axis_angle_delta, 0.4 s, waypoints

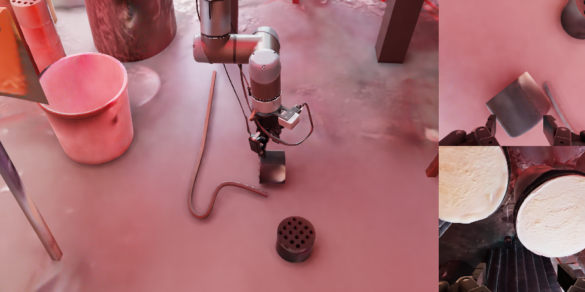R 373 -379 1159, 46 -1 -89, 3 100 0, 88. L -588 133 132, -1 -9 -100, -82 57 -4, 63. Camera -1491 173 1205, 64 7 -76, 9 -100 -2

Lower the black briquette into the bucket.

right gripper: 8.8
left position: 0.0 -0.6 0.1; rotation: 0.08 -0.06 -0.99 33.5; gripper: 6.2
